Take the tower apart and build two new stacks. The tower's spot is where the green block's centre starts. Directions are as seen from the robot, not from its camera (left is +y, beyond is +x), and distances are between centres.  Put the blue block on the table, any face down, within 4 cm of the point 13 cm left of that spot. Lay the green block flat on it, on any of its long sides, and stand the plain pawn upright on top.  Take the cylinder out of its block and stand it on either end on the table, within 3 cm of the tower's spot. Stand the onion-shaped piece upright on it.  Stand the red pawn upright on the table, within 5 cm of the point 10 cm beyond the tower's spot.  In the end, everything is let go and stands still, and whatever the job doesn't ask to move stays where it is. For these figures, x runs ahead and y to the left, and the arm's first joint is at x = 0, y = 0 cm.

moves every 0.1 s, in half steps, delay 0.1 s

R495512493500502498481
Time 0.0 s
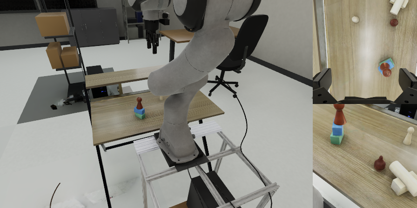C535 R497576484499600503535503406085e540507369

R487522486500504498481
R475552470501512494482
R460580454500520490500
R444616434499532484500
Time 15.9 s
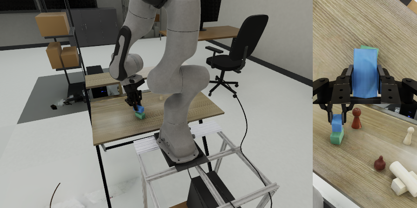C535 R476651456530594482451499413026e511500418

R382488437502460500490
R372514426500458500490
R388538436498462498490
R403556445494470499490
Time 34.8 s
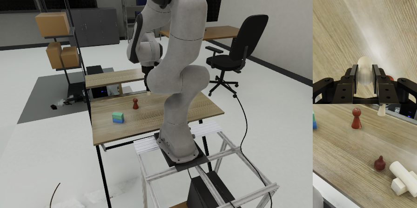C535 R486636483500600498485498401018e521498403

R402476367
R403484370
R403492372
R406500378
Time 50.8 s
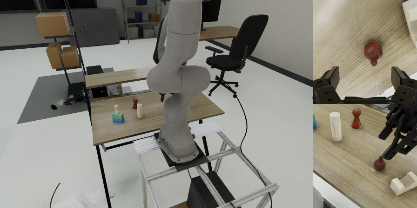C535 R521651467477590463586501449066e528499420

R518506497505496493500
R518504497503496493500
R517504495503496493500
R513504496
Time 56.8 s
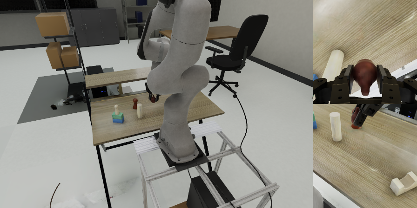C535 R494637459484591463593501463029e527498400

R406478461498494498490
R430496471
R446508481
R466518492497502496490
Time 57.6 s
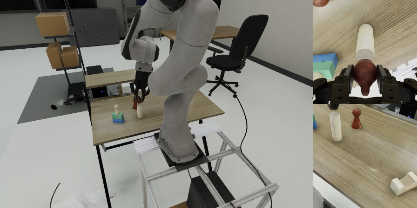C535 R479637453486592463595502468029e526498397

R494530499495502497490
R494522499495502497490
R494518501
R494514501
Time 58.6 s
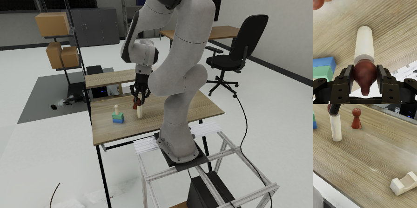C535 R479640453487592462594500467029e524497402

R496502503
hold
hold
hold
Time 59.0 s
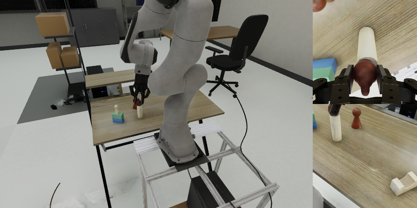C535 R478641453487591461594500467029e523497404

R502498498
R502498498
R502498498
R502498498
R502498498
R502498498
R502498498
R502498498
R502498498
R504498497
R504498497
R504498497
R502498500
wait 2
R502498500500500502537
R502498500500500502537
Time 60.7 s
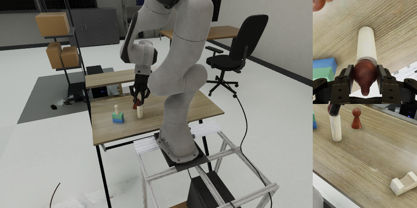C535 R478641453487591461594500467029e523497404

R502498500500500500537
R500496502500500500528
R501486504500500500515
R503474506
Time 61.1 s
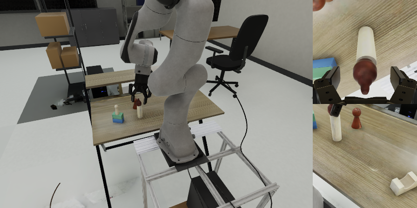C535 R478640453486591462594500467066e524497402

R506450509
R509428515
R512410522
R517398530
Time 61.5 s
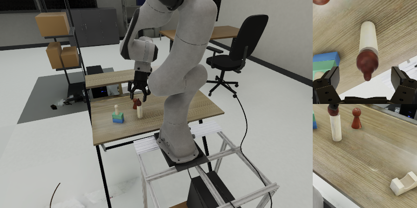C535 R477633453485591461594501466066e527498396

R521414529
R522434525
R521464519
R521486515497498494500
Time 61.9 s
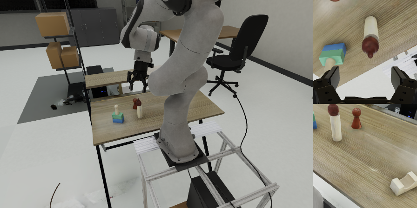C535 R477622455483591463594503466066e531499388

R520496513497498494500
R520500513497498492500
R520500513497498492500
R520500511497498492500
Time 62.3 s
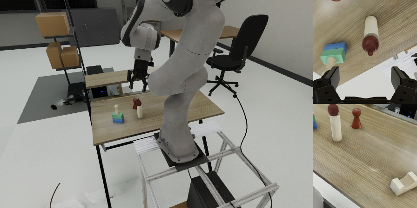C535 R478621455484592463594503466066e531500387

R514498512497498494500
R508498511
R501500508
R499504504
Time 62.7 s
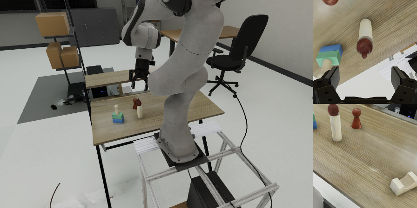C535 R480620457486592463594501467066e531500387

R498506500
R498506500
R498504500
hold
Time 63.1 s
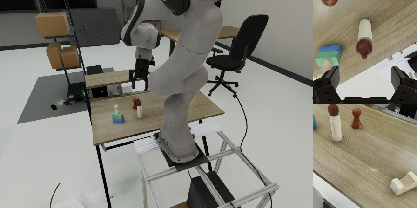C535 R480621457487591461594499467066e530499388

hold
hold
hold
hold
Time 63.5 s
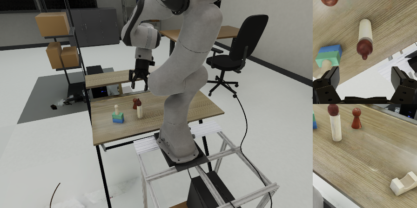C535 R480621457487591461594499467066e530499389

hold
hold
hold
hold
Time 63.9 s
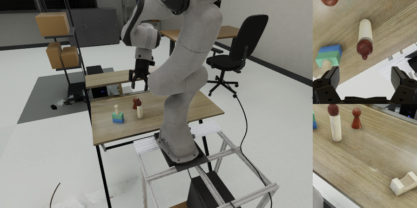C535 R480621457487591461594499467066e530499389

hold
hold
hold
hold
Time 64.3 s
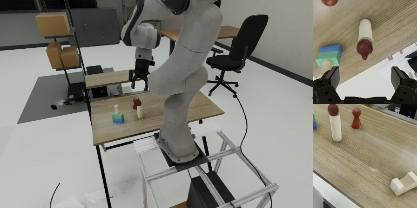C535 R480621457487591461594499467066e530499389

hold
hold
hold
hold
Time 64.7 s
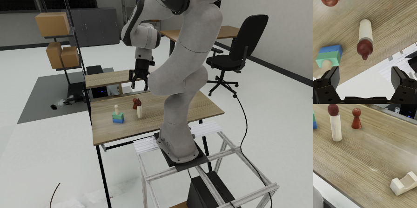C535 R480621457487591461594499467066e530499389

done
